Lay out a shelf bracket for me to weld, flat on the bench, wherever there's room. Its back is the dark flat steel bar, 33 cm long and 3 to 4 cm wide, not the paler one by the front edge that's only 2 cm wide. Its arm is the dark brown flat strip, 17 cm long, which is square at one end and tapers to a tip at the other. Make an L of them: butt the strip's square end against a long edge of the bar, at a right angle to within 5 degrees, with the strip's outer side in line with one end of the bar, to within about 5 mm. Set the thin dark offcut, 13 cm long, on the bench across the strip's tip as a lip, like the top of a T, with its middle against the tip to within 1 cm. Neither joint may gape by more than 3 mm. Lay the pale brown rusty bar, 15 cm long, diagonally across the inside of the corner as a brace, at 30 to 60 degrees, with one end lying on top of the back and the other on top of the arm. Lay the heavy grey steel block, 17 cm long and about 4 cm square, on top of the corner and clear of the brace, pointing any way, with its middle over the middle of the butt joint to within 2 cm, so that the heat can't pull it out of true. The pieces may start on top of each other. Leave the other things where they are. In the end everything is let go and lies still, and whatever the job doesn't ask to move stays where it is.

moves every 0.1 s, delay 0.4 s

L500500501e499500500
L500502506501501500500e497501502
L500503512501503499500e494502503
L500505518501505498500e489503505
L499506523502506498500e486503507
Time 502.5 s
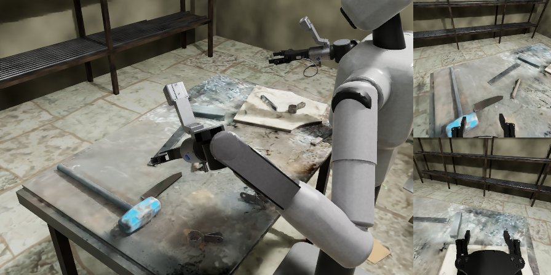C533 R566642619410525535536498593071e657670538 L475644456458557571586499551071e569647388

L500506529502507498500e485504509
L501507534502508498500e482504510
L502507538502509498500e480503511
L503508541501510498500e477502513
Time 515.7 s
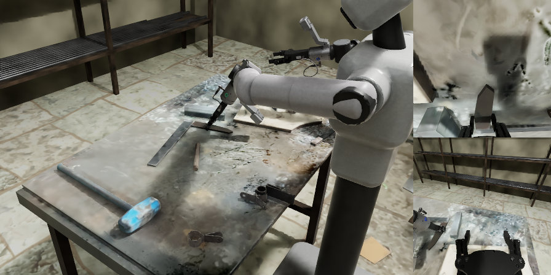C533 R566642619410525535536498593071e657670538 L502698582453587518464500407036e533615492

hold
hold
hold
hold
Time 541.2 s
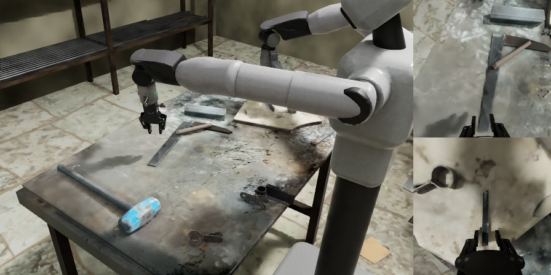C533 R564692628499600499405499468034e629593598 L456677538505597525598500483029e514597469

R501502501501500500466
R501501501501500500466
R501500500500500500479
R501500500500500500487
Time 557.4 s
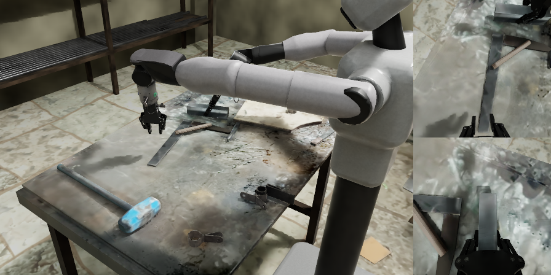C533 R501695604457589514529499596034e607616587 L456677538505597525598500483030e514597469

R496494502
R498497501
R499498500
hold
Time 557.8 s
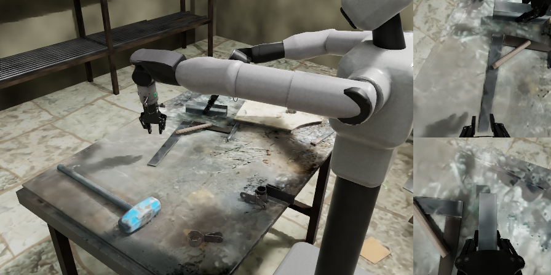C533 R500693604455588514529499596034e607615587 L456677538505597525598500483030e514597469

hold
hold
hold
hold
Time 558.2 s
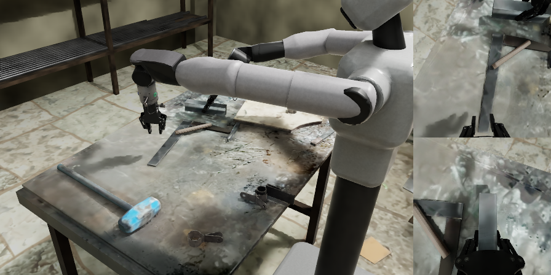C533 R499692604454588514529499596034e607615587 L456677538505597525598500483030e514597469

R496500496500497500490
R492500492500494500490
R486501484500489499490
R482501478500485499490
R479501475500484499490
R477500475501484500490
R480501479501486500490
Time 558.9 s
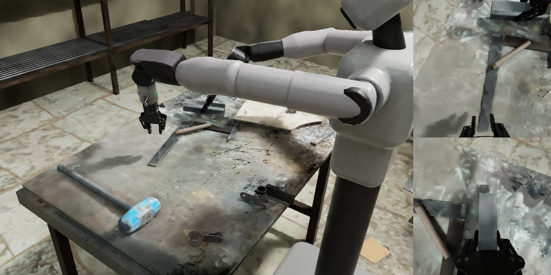C533 R497691603453588511522500597034e605614586 L456677538505597525598500483030e514597469

R483503482501489500490
R489505489501494499490
R493506494501497499490
R498509498
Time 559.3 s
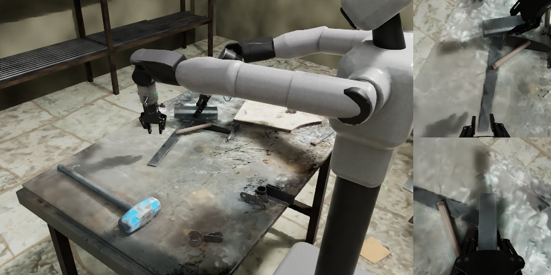C533 R488691592452588499499500600034e597612579 L456677538505597525598500483030e514597469

R502513500
R504513500
R503510500
R502507499
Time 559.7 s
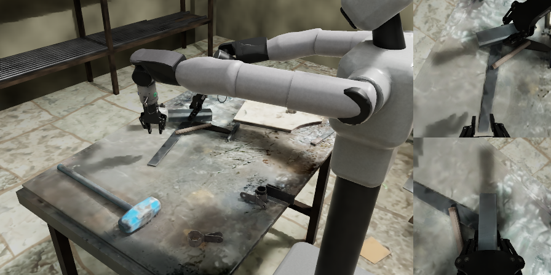C533 R483692588451587496490499600034e591612572 L456677538505597525598500483030e514597469

R502506499
R502505500
R502504500
R502504500500500499514
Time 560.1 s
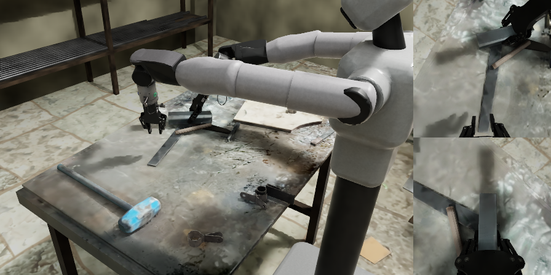C533 R483694588452587496490499600034e590613571 L456677538505597525598500483030e514597469

R502505500499500499514
R502504500499500500512
R506508500
R506507499
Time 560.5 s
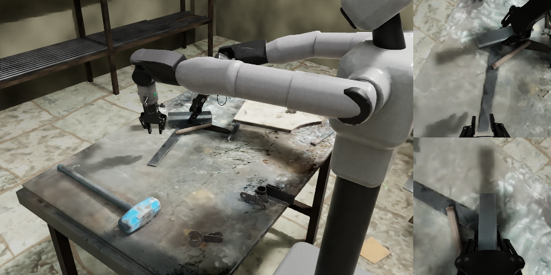C533 R483694588452587496490499600034e590613571 L456677538505597525598500483030e514597469

R503505500
R501503500
R501484500
R501465499
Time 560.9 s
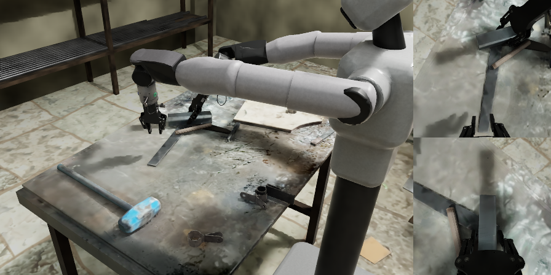C533 R483694588451587496490499599047e590613571 L456677538505597525598500483030e514597469

R498447502
R497441502
R497462502
R497484502
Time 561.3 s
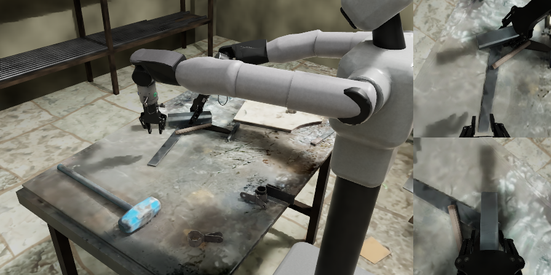C533 R484692587453588495490500600047e591611573 L456677538505597525598500483030e514597469

hold
hold
hold
hold
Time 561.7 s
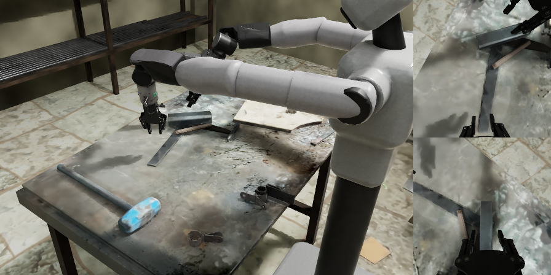C533 R483675588452587495490500599047e593603577 L456677538505597525598500483030e514597469

hold
hold
hold
hold
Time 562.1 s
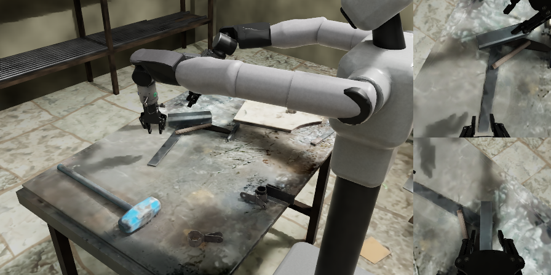C533 R484675588452587495490500599047e593603577 L456677538505597525598500483030e514597469

hold
hold
hold
hold
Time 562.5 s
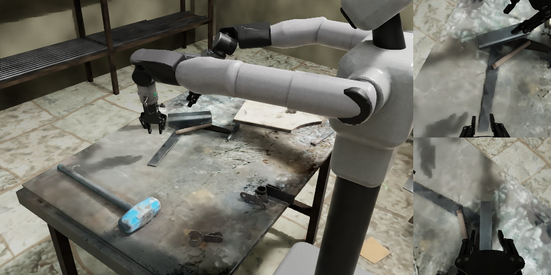C533 R484675588452587495490500599047e594603577 L456677538505597525598500483030e514597469

hold
hold
hold
hold
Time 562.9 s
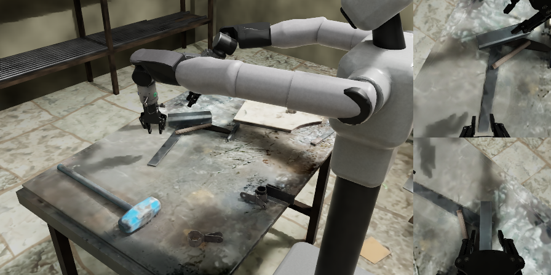C533 R484675588452587495490500600047e594603577 L456677538505597525598500483030e514597469

done
